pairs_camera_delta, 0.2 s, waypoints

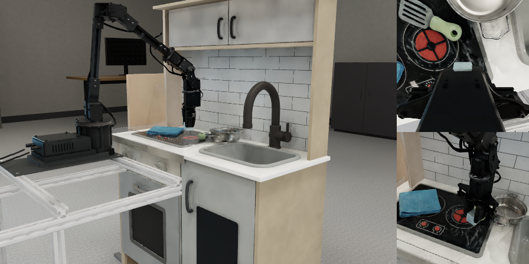R -31 -27 1151, 0 98 19, 34 18 -92, 24. Camera 249, 0 -98 -19

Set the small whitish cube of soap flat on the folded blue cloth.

position x=-18 y=-16 z=+28 rotation rx=-0.1 ry=-5.7 rz=-1.0 grip=-24
